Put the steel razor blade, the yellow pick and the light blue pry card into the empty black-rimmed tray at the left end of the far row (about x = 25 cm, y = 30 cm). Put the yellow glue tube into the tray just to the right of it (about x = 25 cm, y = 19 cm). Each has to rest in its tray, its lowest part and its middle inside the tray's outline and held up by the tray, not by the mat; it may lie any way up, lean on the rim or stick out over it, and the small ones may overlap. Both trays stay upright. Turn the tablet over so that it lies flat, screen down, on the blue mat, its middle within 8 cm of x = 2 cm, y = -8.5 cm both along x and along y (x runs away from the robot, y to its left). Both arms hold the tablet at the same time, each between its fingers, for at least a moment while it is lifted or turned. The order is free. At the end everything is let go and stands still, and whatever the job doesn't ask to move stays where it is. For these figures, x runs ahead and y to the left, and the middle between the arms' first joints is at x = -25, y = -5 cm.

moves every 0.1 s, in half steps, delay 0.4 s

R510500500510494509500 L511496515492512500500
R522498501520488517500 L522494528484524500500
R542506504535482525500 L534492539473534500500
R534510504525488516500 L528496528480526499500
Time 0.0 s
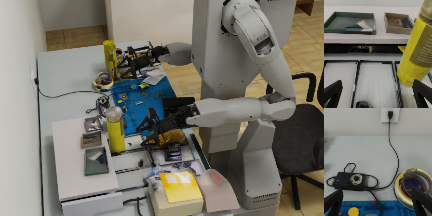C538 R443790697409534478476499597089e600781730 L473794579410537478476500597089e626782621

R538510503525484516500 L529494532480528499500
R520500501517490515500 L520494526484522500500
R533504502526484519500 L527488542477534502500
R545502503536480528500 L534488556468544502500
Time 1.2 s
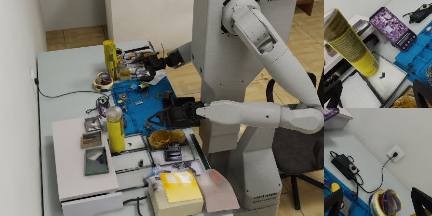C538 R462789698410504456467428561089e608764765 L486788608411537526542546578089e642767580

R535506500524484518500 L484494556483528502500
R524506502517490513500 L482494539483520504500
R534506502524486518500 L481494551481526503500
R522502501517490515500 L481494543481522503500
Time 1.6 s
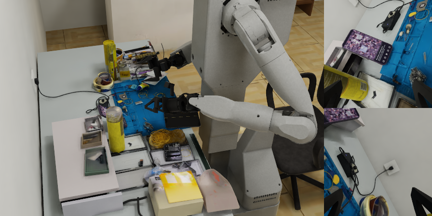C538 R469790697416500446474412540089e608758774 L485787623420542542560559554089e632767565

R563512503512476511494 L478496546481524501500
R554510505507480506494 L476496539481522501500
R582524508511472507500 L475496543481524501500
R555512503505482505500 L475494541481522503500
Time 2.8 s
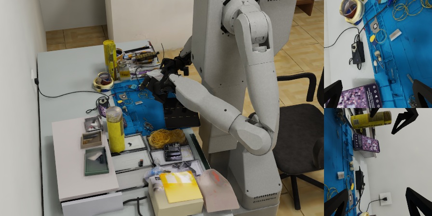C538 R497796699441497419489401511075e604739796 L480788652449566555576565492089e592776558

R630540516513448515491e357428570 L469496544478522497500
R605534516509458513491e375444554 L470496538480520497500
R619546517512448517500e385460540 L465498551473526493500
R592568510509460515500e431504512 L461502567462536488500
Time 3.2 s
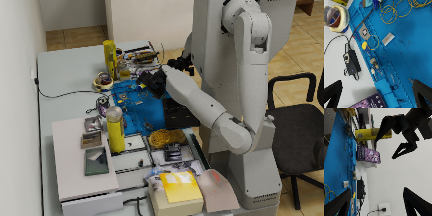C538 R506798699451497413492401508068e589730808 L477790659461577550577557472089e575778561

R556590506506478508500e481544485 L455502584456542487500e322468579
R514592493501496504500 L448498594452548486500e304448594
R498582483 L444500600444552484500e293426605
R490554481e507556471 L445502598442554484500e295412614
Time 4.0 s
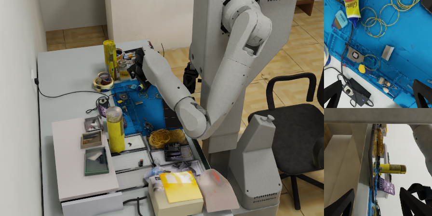C538 R530822700479501402499400499059e574734810 L470794678488596527564528429089e534773578

R503496497 L467488533478518499500e424440549
R503496497 L475486517489508501500e461468525
R503498497 L489492503
R503498497 L499502496
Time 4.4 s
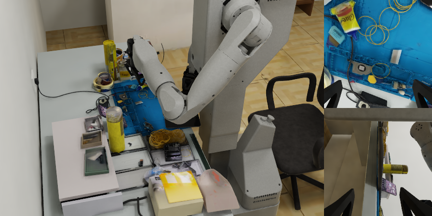C538 R529825699479501402500400499059e572737808 L466796689500600508549507413089e515764589

L499502498
hold
hold
hold
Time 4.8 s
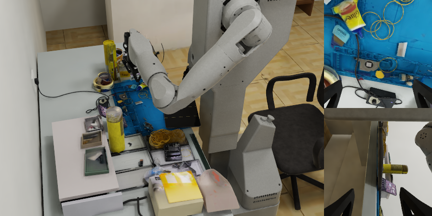C538 R529825699479500402500400500059e572737808 L462794692499600501544501410089e506757595

hold
L507510520497490503495
L517520539494478507495
L531534565493468513488e478484546
L540540580490462514491e471476561
L522536567492472515493
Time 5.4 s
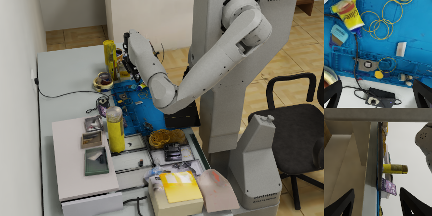C538 R529825699479500402500400500059e573737808 L462794692500600500545500411088e506757595

L506530557497482512500
L510542535499492506500e490490531
L512554519e490490514
L502534507
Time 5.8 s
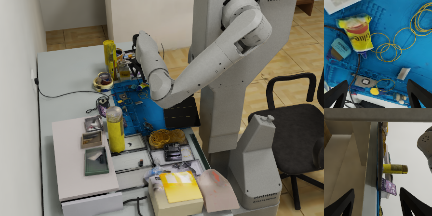C538 R529825699479500402500400500059e573737808 L469803703494600492564498423074e504756603

L487514509
L495506505
L497502505e495494503
hold
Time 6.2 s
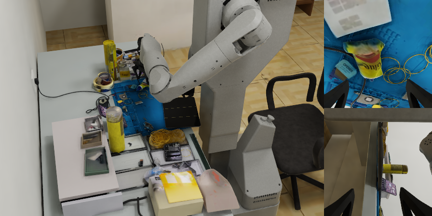C538 R529825699479500402500400500059e573737808 L472812709492599490568498427073e503756610

hold
L497496503
L497496503
hold
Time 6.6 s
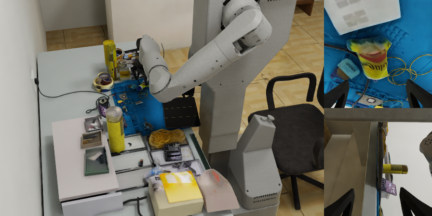C538 R529825699479500402500400500059e573737808 L471814710491599490569499427073e503755611

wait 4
L498510500
L494518499
L495528497
L499536498
L502534499
L504530499
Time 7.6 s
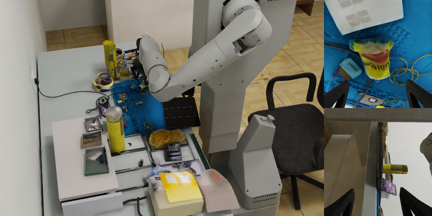C538 R529825699479500402500400500059e573737808 L470814710490599491569501428073e503755611

L504522501
L504516501
L504510501500500498468
L504504501500500498468
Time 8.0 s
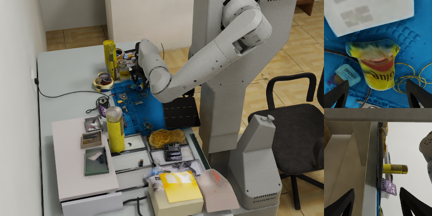C538 R529825699479500402500400500059e573737808 L469820710490599491569500428073e504757611

L502502499500502500482
L502502499500502500490
L502502499500500500490
L500502500500500500490
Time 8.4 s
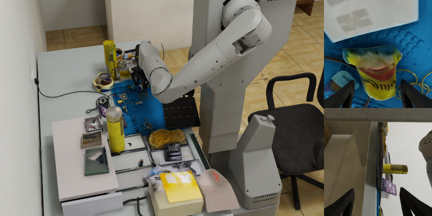C538 R529825699479500402500400500059e573737808 L469822710490599491569500428055e505758612

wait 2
L502482500
L502462500
L500444500
L492432500
L490444498
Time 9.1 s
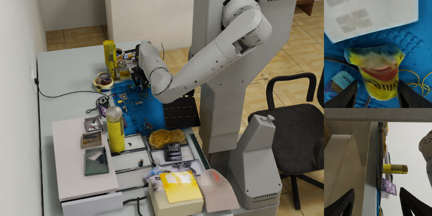C538 R529825699479500402500400500059e573737808 L469822710490599491569500428051e505758612

L495462497e473466493
L497484497e479474495
L495492495
L494494500
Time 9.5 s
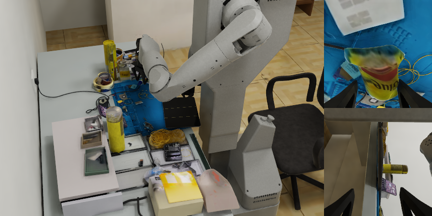C538 R529825699479500402500400500059e573737808 L470812711490599491568501427051e502755611

hold
hold
hold
L493488471500504500490
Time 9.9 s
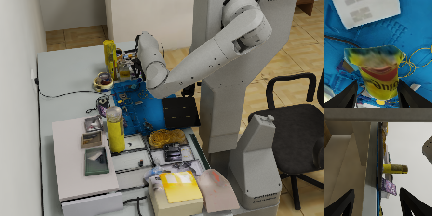C538 R529825699479500402500400500059e573737808 L470809710490599491569500427050e499751609

L487476443500510500490
L482468399498514500490
L480468371498516501490e488456373
L492480356498516501490e500454358
L502486350498518501490e518460352
L515494347500518500490e537470351
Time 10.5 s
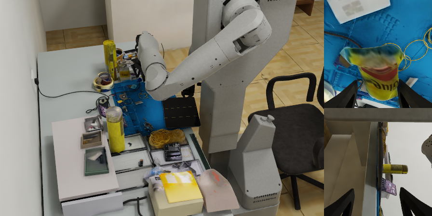C538 R529825699479500402500400500059e573737808 L470806705490599492565501424050e499749603

L525502339499520498490e553472344
L528502330498520500490e569470338
L528500319498520500490e585468333
L530498312500522500490e602466330
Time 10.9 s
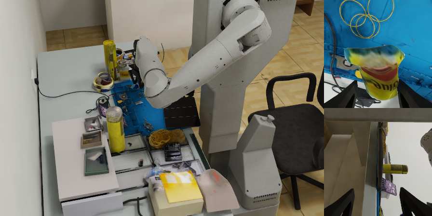C538 R529825699479500402500400500059e573737808 L468801682488599493556501417050e499743580

L535498301500522500490e621462328
L535498290500524500490e640458325
L540500279498526500490e661454325
L541498267500528500490e679448328
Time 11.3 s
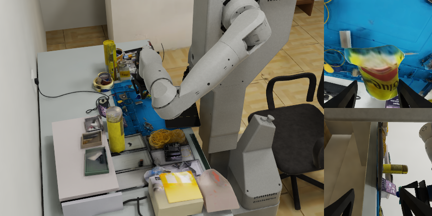C538 R529825699479500402500400500059e573737808 L471802663488599494549500413050e506740562

L544500255498528500490e696440332
L537506243498532500490e704434340
L529510231498536500490e710426352
L506524227499542498490e697428372
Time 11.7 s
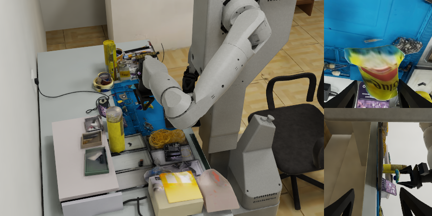C538 R529825699479500402500400500059e573737808 L474802640488599495539500408050e520735542

L486536225497548497490e677430393
L479558252497542497490e643450420
L476578282495534495490e608468446
L489586335494520492490e571490472
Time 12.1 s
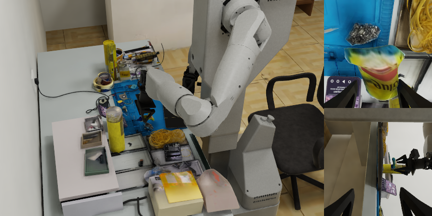C538 R529825699479500402500400500059e573737808 L475803619486599498529502404050e536731528

L505580406492502492490
L507552489
L501532523504504499490
L498516508502502500514
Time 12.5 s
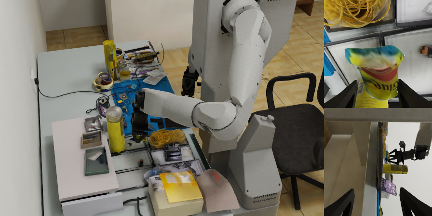C538 R529825699479500402500400500059e573737808 L469811588484599501508502400050e553726518

L500508500502500500510
L503504497498500500506
L502502499
hold
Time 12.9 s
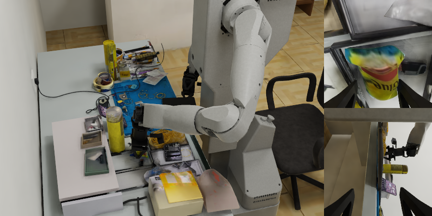C538 R529825699479500402500400500059e573737808 L470821583487599500506501400052e556727518

hold
hold
hold
hold
